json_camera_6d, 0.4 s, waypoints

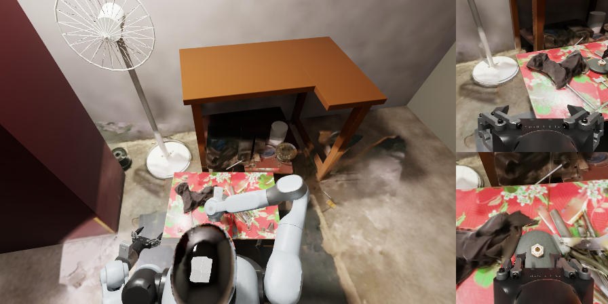R -41 282 1326, 4 12 99, 100 8 -5, 42. L -372 387 1160, 21 -26 94, 96 22 -15, 102. Camera 1281, 0 -63 -78
{"right": {"position": [-0.041, 0.282, 1.326], "rotation": [0.081, -0.990, 0.112, 0.996, 0.076, -0.054], "gripper": 0.042}, "left": {"position": [-0.372, 0.387, 1.160], "rotation": [0.167, -0.941, -0.295, 0.964, 0.218, -0.151], "gripper": 0.102}}

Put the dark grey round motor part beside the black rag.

{"right": {"position": [-0.037, 0.287, 1.370], "rotation": [0.110, -0.988, 0.113, 0.991, 0.101, -0.084], "gripper": 0.043}, "left": {"position": [-0.372, 0.387, 1.160], "rotation": [0.167, -0.941, -0.295, 0.964, 0.218, -0.151], "gripper": 0.102}}
